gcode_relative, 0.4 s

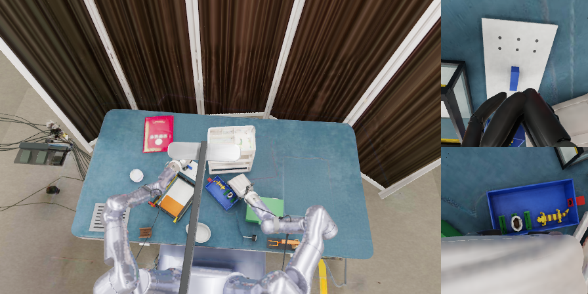R 410 -84 69, -14 32 -94, 79 60 8, 36, tips -14 95 117, -32 121 143, -31 74 86, -43 74 67, -58 71 57. L 542 151 42, -13 -31 -94, 92 -40 0, 19, tips 18 97 113, 44 111 140, 34 77 77, 47 83 63, 62 81 51. Camera 10 -39 1320, 45 3 -89, 8 -100 1

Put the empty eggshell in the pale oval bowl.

T1 G91 G1 X1.6 Y10.2 Z-10.4 A-1.7 B2.0 C2.9 S34.2
T2 G91 G1 X0.0 Y0.0 Z0.0 A0.0 B0.0 C0.0 S24.8
